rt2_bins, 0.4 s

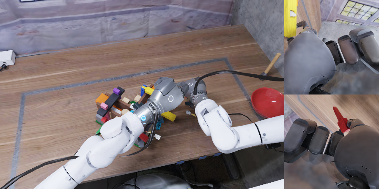R 535 -221 83, 31 -29 -91, -94 8 -34, 15, tips -29 -145 245, -28 -170 248, -8 -135 151, 11 -139 143, 32 -146 135. L 484 -125 232, 77 -32 -56, 13 -77 62, 25, tips -21 150 239, -20 182 240, 0 141 147, 18 144 139, 35 150 128. Camera 48 86 883, 55 -12 -83, -21 -98 0

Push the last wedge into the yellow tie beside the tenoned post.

0 124 126 148 175 118 111 255 128 128 128 128 128 128 128 128 128 128 128 128 128 128 128 128 128 128 128 128 128 190 128 128 128 128 128 128 128 128 128 128 128 128 128 128 128
